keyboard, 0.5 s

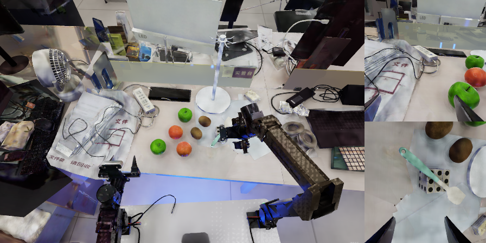R 213 774 415, -22 92 33, -6 -36 93, 58. L -271 774 314, 1 11 99, 100 -2 -1, 88. Camera 934, -2 84 54, 100 3 0

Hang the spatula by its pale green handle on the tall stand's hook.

R> a46 f48 w41 k17 q38 l6 x17
